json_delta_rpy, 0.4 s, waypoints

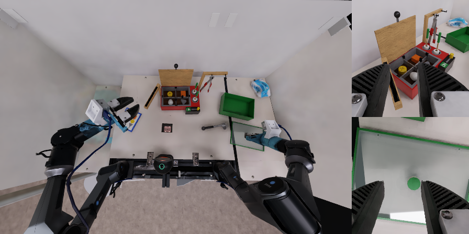R 194 -472 69, 34 -4 -94, -3 -100 3, 44. L 295 164 267, 67 -69 -28, -71 -70 -1, 32. Camera 115 -16 691, 28 -1 -96, 2 -100 1

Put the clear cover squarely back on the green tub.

{"right": {"position": {"x": -10.9, "y": -17.9, "z": -5.0}, "rotation": {"roll": 1.3, "pitch": -0.1, "yaw": 0.0}}, "left": {"position": {"x": -0.1, "y": 0.0, "z": 0.0}}}
